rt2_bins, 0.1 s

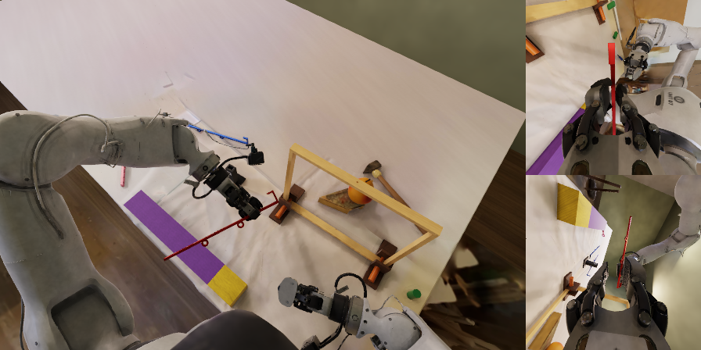R 286 52 166, -37 92 -14, -33 1 94, 26. L 368 212 213, 7 -88 -46, -31 -46 83, 7. Camera 177 17 868, 38 33 -86, 66 -75 0

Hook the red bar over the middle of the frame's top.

0 125 133 127 128 128 128 200 125 113 125 111 127 128 255
